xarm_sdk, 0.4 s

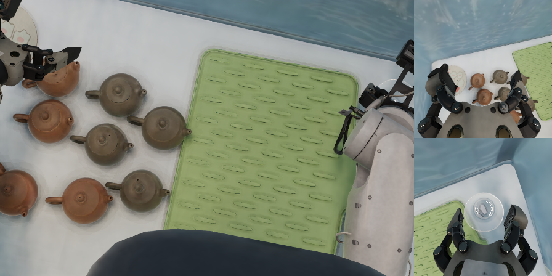R 529 -243 51, 58 -21 -79, -34 -94 0, 97. L 463 336 221, 80 -23 -56, -26 -97 2, 121. Camera 179 18 1012, 22 5 -97, 22 -98 0
right.set_servo_cartesian([529.2, -242.9, 51.0, 179.8, -38.2, -19.8])
right.set_gripper_position(683)
left.set_servo_cartesian([463.2, 335.7, 221.2, 178.0, -56.2, -13.5])
left.set_gripper_position(850)

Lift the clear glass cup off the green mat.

right.set_servo_cartesian([529.4, -242.9, 51.1, 179.9, -38.1, -19.9])
right.set_gripper_position(561)
left.set_servo_cartesian([461.6, 322.8, 219.9, 171.0, -57.0, -9.0])
left.set_gripper_position(739)
